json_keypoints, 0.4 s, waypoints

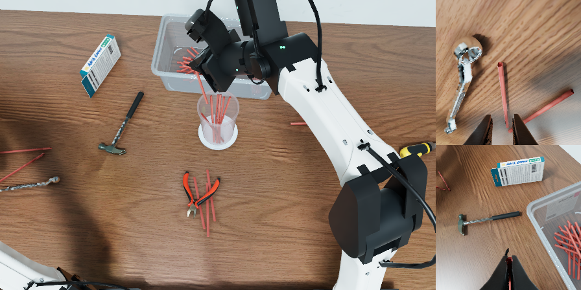R 438 56 248, 29 74 -61, 89 -44 -10, 3. L 270 517 53, 20 -28 -94, 79 61 -2, 16. Camera 1 -2 858, 40 1 -91, 4 -100 0
{"right": {"points": [403.0, -32.2, 320.7, 428.0, 61.6, 249.2, 448.8, 51.3, 246.7]}, "left": {"points": [246.9, 551.1, 165.6, 284.5, 528.2, 52.5, 256.3, 506.5, 53.1]}}

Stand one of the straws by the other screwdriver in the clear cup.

{"right": {"points": [379.0, -54.8, 247.5, 405.8, 38.1, 175.7, 423.6, 29.3, 173.7]}, "left": {"points": [240.9, 550.2, 130.1, 279.3, 528.7, 17.0, 251.6, 505.8, 17.7]}}
